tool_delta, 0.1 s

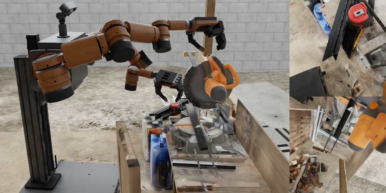R 338 354 1687, 17 97 -19, -94 22 25, 70, tips -94 -71 151, -117 -141 154, -94 -162 152, -37 -90 43, -19 -109 35. L 167 729 1945, 0 100 0, 97 0 25, 57, tips -95 73 150, -107 129 150, -83 148 149, -37 90 43, -19 109 34. Camera 902, 0 34 94, 100 0 0

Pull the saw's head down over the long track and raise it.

R499498501500499501499t500500500i500500500m500500500r500500500l500500500 L500499500500500500499t500499500i500500499m500500500r500500500l500500500
